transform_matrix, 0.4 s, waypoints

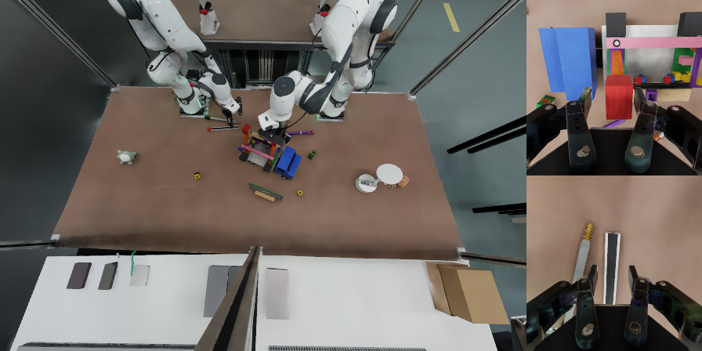R 170 -211 69, 1 -1 -100, 99 16 1, 42. L 431 85 287, 0 0 -100, -42 -91 0, 49. Camera 877 25 1053, -31 0 -95, -2 100 0
right matrix: -0.160 0.987 0.012 0.170 0.987 0.160 -0.006 -0.211 -0.008 0.011 -1.000 0.069; gripper: 0.042
left matrix: 0.906 -0.423 0.000 0.431 -0.423 -0.906 -0.003 0.085 0.002 0.002 -1.000 0.287; gripper: 0.049

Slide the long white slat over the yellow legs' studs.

right matrix: -0.108 0.994 0.000 0.167 0.994 0.108 -0.004 -0.221 -0.004 0.000 -1.000 0.052
left matrix: 0.906 -0.423 0.001 0.431 -0.423 -0.906 -0.002 0.085 0.001 0.002 -1.000 0.287
